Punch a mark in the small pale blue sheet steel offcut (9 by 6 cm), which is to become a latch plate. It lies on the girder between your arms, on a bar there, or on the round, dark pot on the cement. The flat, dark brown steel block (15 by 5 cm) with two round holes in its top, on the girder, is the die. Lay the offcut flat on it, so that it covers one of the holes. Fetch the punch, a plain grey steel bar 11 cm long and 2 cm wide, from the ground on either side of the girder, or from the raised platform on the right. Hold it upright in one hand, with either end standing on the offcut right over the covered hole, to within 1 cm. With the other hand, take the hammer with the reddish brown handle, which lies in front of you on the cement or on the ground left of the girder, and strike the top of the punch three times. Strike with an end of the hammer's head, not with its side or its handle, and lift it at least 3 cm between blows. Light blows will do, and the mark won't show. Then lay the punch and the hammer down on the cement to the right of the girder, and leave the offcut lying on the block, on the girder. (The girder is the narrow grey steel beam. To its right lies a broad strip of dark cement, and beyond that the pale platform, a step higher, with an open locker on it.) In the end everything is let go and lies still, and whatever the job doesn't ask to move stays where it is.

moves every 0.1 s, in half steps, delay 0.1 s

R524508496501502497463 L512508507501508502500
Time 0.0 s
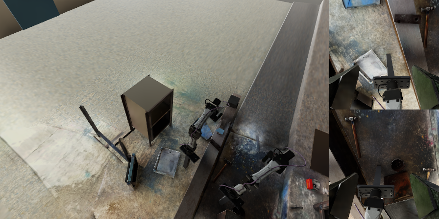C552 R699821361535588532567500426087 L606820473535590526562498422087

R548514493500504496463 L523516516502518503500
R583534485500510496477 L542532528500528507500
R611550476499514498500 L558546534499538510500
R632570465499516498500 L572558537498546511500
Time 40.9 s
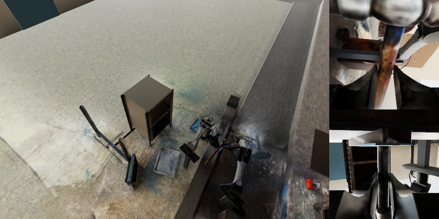C552 R647911448426564520474500403019 L634887431577506437507400498026

R501478497 L489400490529498472490
R501456497 L476376477535510458490
R503440493496500493490 L499400472534508471490
R505424490490502488490 L526438474530498488490
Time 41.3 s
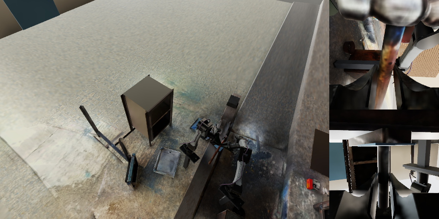C552 R647911448426564520474499404019 L636873434585509447498402482026

R537432476484504468490 L549482461531494504490
R570438469481508453490 L563502447534496509490
R604466454477510446490 L565522449535500513490
R634492442476514444490 L561532458534502516490
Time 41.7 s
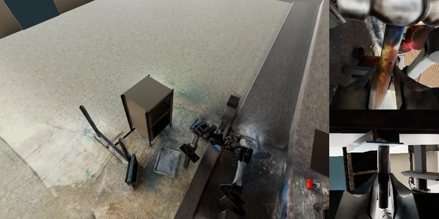C552 R652911443438578512473494404019 L645876427585527455514406470026

R654516429473518444490 L553546468531504518490
R655522423474518448490 L550556470527504520490
R648506438481516448490 L549572469524506523490
R641498449487512447490 L545582463520506527490
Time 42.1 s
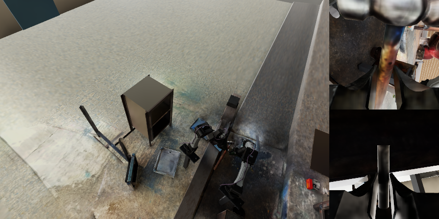C552 R676925426464593496462482409019 L650890423577553465538418459026

R640496448487512447490 L549584461520508527490
R644492450487512444490 L552582459518506529490
R655488452488514441490 L556584457517506527490
R661488451489514438490 L553590454516504528490
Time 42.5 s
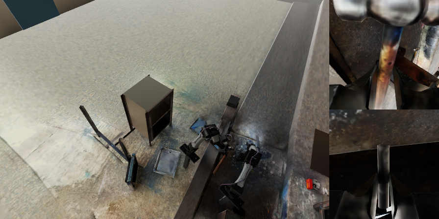C552 R692934414486598484455479413019 L652907418560575473558436450025

R662490448486516438490 L548596450513500532490
R661496443486516438490 L542602447512498533490
R659506440484516434490 L535608447513496535490
R655522431479516435490 L527614447513494535490
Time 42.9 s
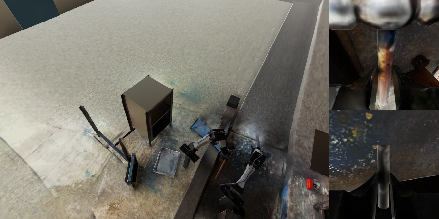C552 R718939401517594471442486420019 L657928413536592488574464443024

R636542431479516438490 L522626445513492535490
R623554437480516439490 L519636445513492535490
R595558460485512448490 L515638450510494530490
R573558481490508452490 L510634456507494526490
